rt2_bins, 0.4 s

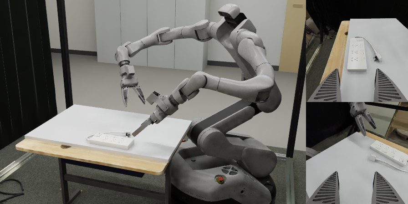R 509 -132 124, -3 70 -72, 100 4 0, 101. L 581 164 100, 55 -45 -71, -64 -77 -1, 104. Camera 1063 1685 826, -32 -88 -34, -94 34 0

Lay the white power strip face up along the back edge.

0 128 128 128 128 128 128 37 128 129 128 128 128 128 33
